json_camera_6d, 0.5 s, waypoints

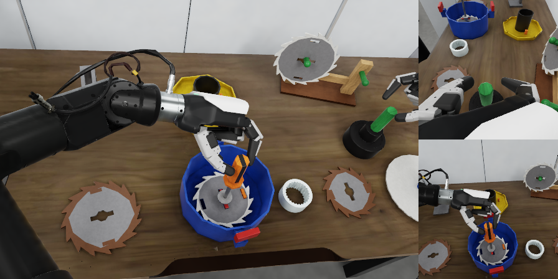R 406 -75 783, -87 40 29, -22 -84 49, 43, tips -5 109 185, -5 171 180, -14 122 115, -33 124 111, -52 127 109. L 52 45 609, 37 91 18, 86 -41 29, 24, tips 9 121 179, 8 164 176, 17 124 114, 36 124 110, 55 128 108. Camera 724, 14 -52 -84
{"right": {"position": [0.406, -0.075, 0.783], "rotation": [-0.438, -0.361, -0.823, -0.222, -0.844, 0.488], "gripper": 0.043, "thumb": [-0.005, 0.109, 0.185], "index": [-0.005, 0.171, 0.180], "middle": [-0.014, 0.122, 0.115], "ring": [-0.033, 0.124, 0.111], "little": [-0.052, 0.127, 0.109]}, "left": {"position": [0.052, 0.045, 0.609], "rotation": [-0.337, -0.044, 0.940, 0.864, -0.410, 0.291], "gripper": 0.024, "thumb": [0.009, 0.121, 0.179], "index": [0.008, 0.164, 0.176], "middle": [0.017, 0.124, 0.114], "ring": [0.036, 0.124, 0.110], "little": [0.055, 0.128, 0.108]}}

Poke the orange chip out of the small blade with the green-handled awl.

{"right": {"position": [0.401, -0.051, 0.819], "rotation": [-0.443, -0.356, -0.823, -0.225, -0.844, 0.486], "gripper": 0.050, "thumb": [-0.005, 0.109, 0.185], "index": [-0.005, 0.171, 0.180], "middle": [-0.014, 0.122, 0.115], "ring": [-0.033, 0.124, 0.111], "little": [-0.052, 0.127, 0.109]}, "left": {"position": [0.053, 0.041, 0.614], "rotation": [-0.342, -0.039, 0.939, 0.852, -0.434, 0.292], "gripper": 0.000, "thumb": [0.009, 0.121, 0.179], "index": [0.007, 0.164, 0.176], "middle": [0.017, 0.124, 0.114], "ring": [0.036, 0.124, 0.110], "little": [0.055, 0.128, 0.108]}}
